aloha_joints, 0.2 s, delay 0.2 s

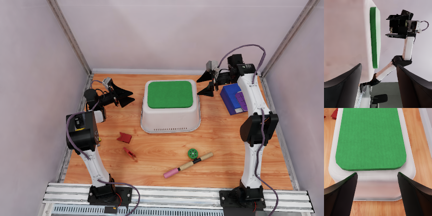R joints 5 133 136 -70 -70 -71, 477 -110 225, 4 95 -32, 100 -1 7, 67. L joints 13 119 62 61 75 -91, 445 235 180, 47 -88 1, -5 -1 100, 57. Camera -89 48 970, 51 3 -86, 3 -100 -1
[0.232, 2.079, 1.083, 1.065, 1.314, -1.583, 0.68, 0.092, 2.320, 2.369, -1.228, -1.222, -1.237, 0.80]

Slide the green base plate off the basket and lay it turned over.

[0.232, 2.079, 1.083, 1.065, 1.314, -1.583, 0.68, 0.093, 2.333, 2.383, -1.294, -1.285, -1.258, 0.80]
